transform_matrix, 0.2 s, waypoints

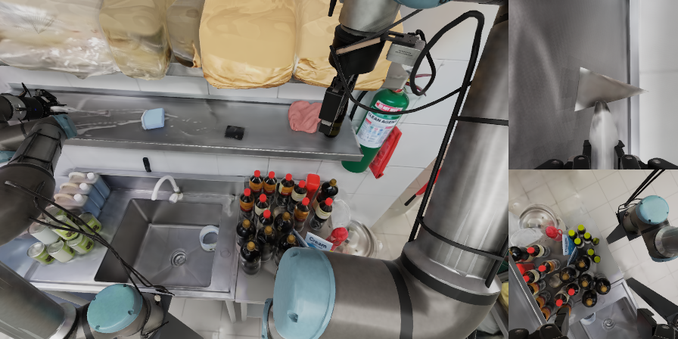R 302 -191 1380, 0 0 -100, -90 44 0, 70. L 595 726 1120, 82 1 -57, 57 1 82, 24. Camera -95 -60 1669, 65 3 -76, 9 -100 3
right matrix: -0.436 -0.900 -0.001 0.302 -0.900 0.436 -0.001 -0.191 0.002 0.001 -1.000 1.380; gripper: 0.070
left matrix: -0.014 0.574 0.819 0.595 1.000 0.009 0.012 0.726 0.000 0.819 -0.574 1.120; gripper: 0.024

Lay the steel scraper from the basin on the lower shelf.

right matrix: -0.436 -0.900 -0.001 0.302 -0.900 0.436 -0.001 -0.191 0.001 0.001 -1.000 1.380
left matrix: -0.015 0.574 0.819 0.596 1.000 0.009 0.012 0.727 0.000 0.819 -0.574 1.116; gripper: 0.000
